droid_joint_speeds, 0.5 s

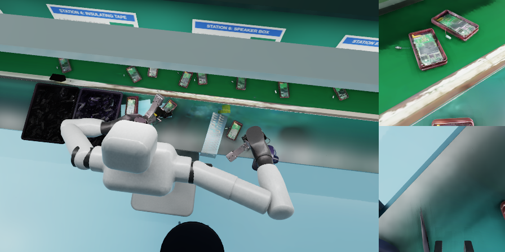R joints 51 112 -84 -119 -29 -25 47, 211 -476 43, 9 -7 -99, 71 71 2, 23. L joints -36 40 81 -125 -76 25 59, 351 0 42, 64 -37 -67, -49 -87 1, 69. Camera -35 -198 1336, 23 4 -97, 14 -99 -1

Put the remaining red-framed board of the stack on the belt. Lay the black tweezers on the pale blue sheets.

[-0.08, 0.04, -0.01, 0.02, -0.08, -0.01, -0.11, 0.70, 0.01, 0.00, -0.01, 0.00, 0.00, 0.01, 0.00, 0.00]
